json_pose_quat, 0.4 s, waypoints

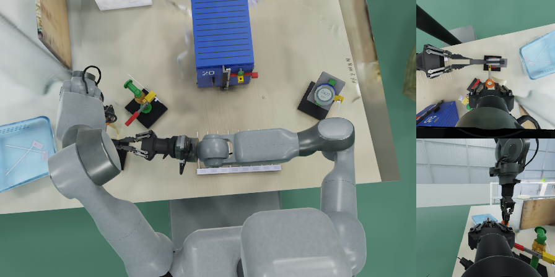R 371 348 254, 18 97 -19, 98 -18 0, 17. L 463 396 218, 0 1 -100, 19 98 1, 34. Camera 109 85 1492, 20 -1 -98, -8 -100 0
{"right": {"position": [0.371, 0.348, 0.254], "rotation": [0.408, -0.593, -0.493, -0.489], "gripper": 0.017}, "left": {"position": [0.463, 0.396, 0.218], "rotation": [0.003, -0.096, -0.995, -0.004], "gripper": 0.034}}

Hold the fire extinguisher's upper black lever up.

{"right": {"position": [0.370, 0.348, 0.254], "gripper": 0.013}, "left": {"position": [0.454, 0.397, 0.218], "rotation": [0.002, -0.096, -0.995, -0.002], "gripper": 0.030}}
